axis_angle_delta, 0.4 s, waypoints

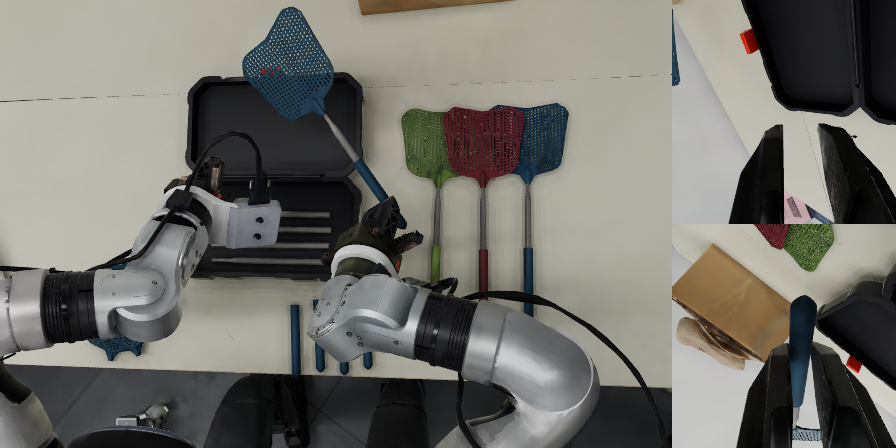R 327 -129 158, 79 -17 -59, -26 78 -57, 12. L 368 65 181, 67 2 -74, -72 29 -64, 19. Camera 145 -201 864, 22 17 -96, 2 -98 -17

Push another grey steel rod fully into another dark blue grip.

right position: -4.1 -3.8 -3.3; rotation: 0.73 0.32 -0.61 27.0; gripper: 0.0
left position: -2.9 1.6 -4.1; rotation: -0.43 0.89 0.15 27.9; gripper: 1.6
